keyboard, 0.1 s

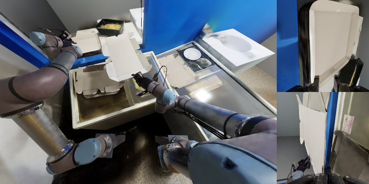R -43 454 370, -68 24 69, 12 97 -22, 2. L -625 463 770, 8 61 78, -26 -75 61, 30. Camera 749, -1 89 46, 100 1 0

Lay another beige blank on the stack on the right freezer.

R> d17 r11 w4 x2
